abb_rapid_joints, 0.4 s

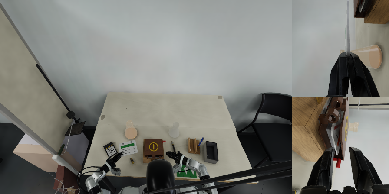R joints -7 -50 2 -12 -39 -47 14, 255 -83 122, 48 85 -19, 9 16 98, 22. L joints 5 49 34 15 38 -79 5, 245 223 147, 72 -69 -1, -2 0 -100, 3. Camera -116 59 1077, 68 0 -73, -1 -100 -1
T_ROB_R: MoveAbsJ [-7.3,-49.8,2.0,-12.1,-38.9,-47.0,14.4], vmax, fine, tool0;
T_ROB_R: g_MoveTo 21.9;
T_ROB_L: MoveAbsJ [5.4,48.6,34.0,14.8,38.2,-79.0,4.9], vmax, fine, tool0;
T_ROB_L: g_MoveTo 2.8;

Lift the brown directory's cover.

T_ROB_R: g_MoveTo 20.8;
T_ROB_L: MoveAbsJ [5.5,48.9,34.2,15.0,37.9,-79.0,5.1], vmax, fine, tool0;
T_ROB_L: g_MoveTo 0.0;
